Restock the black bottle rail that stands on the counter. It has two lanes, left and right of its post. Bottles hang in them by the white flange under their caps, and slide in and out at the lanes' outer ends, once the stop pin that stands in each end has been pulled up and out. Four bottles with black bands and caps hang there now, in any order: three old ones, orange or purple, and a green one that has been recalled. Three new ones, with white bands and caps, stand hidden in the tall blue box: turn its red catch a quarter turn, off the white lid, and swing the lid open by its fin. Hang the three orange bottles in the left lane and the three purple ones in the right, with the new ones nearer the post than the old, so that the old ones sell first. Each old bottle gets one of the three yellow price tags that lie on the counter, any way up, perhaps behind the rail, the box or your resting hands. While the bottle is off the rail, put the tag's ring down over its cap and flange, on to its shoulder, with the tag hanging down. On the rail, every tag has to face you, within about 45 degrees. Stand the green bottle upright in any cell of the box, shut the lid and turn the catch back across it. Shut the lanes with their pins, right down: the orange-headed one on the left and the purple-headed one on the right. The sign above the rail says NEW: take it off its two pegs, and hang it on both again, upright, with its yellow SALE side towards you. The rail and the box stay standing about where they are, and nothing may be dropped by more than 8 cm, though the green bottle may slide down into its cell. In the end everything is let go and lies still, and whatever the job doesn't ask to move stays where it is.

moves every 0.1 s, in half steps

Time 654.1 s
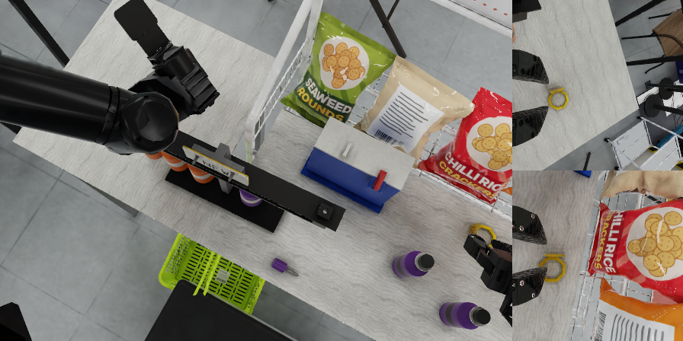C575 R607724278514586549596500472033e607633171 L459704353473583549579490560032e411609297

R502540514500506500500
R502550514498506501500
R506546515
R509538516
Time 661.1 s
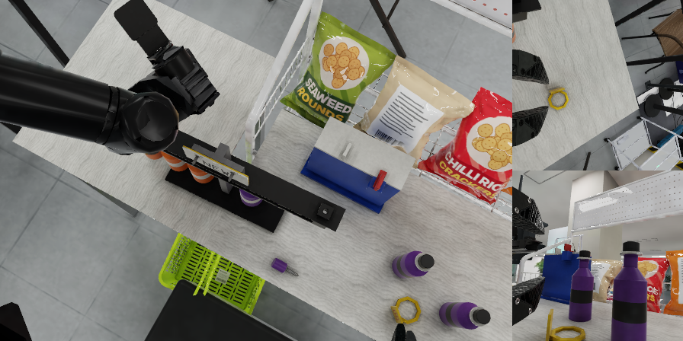C575 R564713240504482598501598518060e595653152 L459704353473583549579490560032e411609297

R487508505529544564500
R489510505532544565500
R493514503531544563500e415586484
R493518503529544564500e404578473
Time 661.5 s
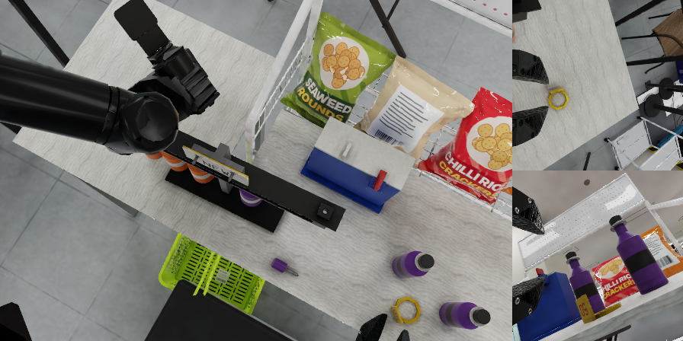C575 R561714242545472585466583545060e581672154 L459704353473583549579490560032e411609297

R500524496530546565500
R497526497530546565500
R495530498529544564500e393552485
R496534495531544563500e378544469
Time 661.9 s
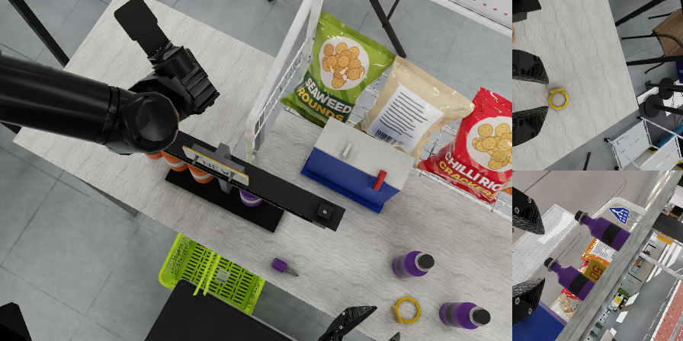C575 R559719242579486560453548574060e560684151 L459704353473583549579490560032e411609297

R500540489529544564500
R502544488529542564500
R502544488527538558500e358506467
R502544484522534552500e352492469
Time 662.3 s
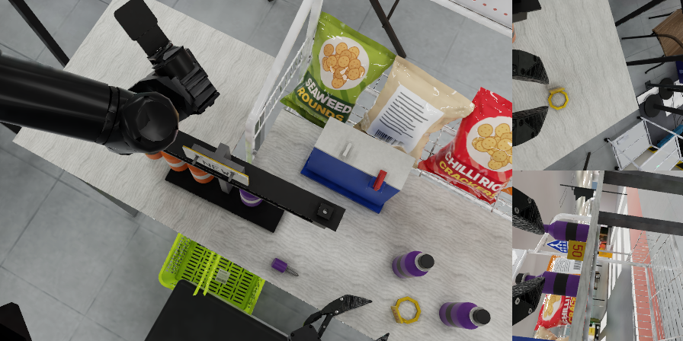C575 R558727242592515536462510592060e534688147 L459704353473583549579490560032e411609297

R505534481513526536500
R505524481508518523500
R502512490504508509500
R501506493
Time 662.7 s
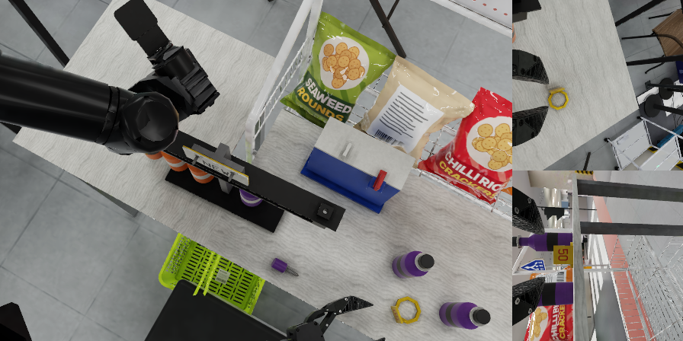C575 R558730240592526528471500596060e520686145 L459704353473583549579490560032e411609297

R503502497
hold
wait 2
R519510503
R534520509500498500500
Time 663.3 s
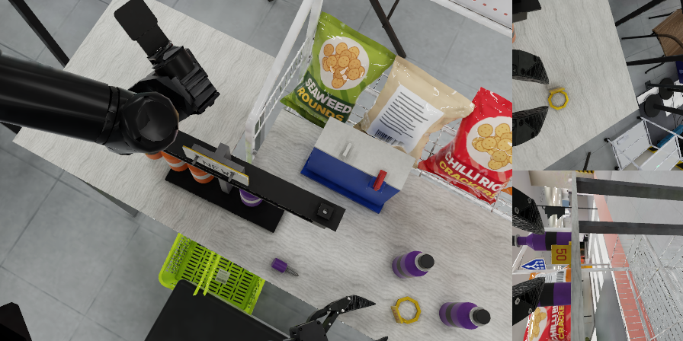C575 R561731241592525529470500595060e520686145 L459704353473583549579490560032e411609297

R544522507
R544520505
R537514506
R532510504
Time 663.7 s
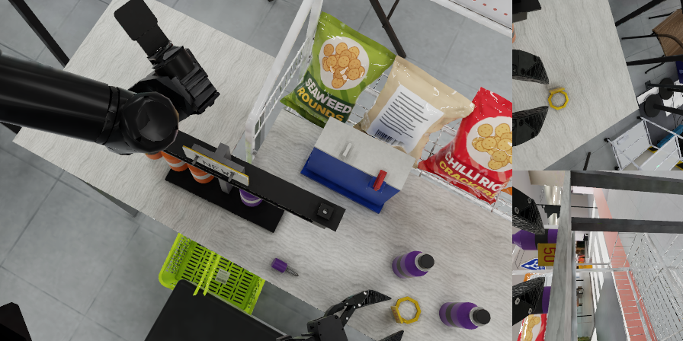C575 R569734244592525529470500595060e516686146 L459704353473583549579490560032e411609297

R518508501498500501465
R507506497498500501465
R499504498499500503473
R500502500501500502489
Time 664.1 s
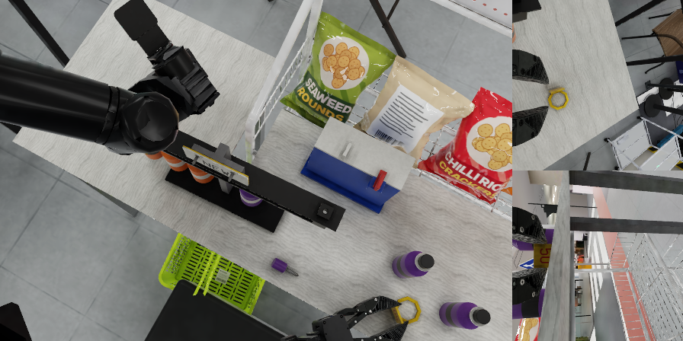C575 R570735244592526529470500595031e515685146 L459704353473583549579490560032e411609297

R499502498500500500495
R499502498500500500495
R499502498500500500495
R500502500500500500505
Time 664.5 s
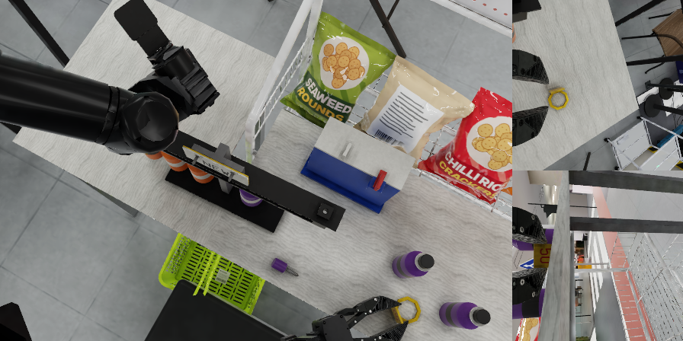C575 R570735244592526529470500595031e515685146 L459704353473583549579490560032e411609297

R492478497
R487456495
R483444492494500485500
R488446488486500471500e522504495
